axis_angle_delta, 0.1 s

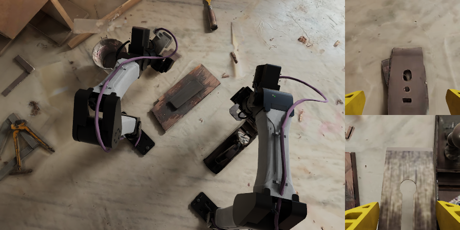R 356 -14 146, 26 8 -96, -2 -100 -8, 56. L 306 365 92, 68 6 -73, 7 -100 -1, 81. Camera 36 35 820, 16 16 -97, 71 -71 0

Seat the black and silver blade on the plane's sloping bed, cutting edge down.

right position: -3.0 -6.3 1.1; rotation: -0.08 1.00 0.03 21.3; gripper: 3.8
left position: 0.0 0.0 0.0; gripper: 8.1
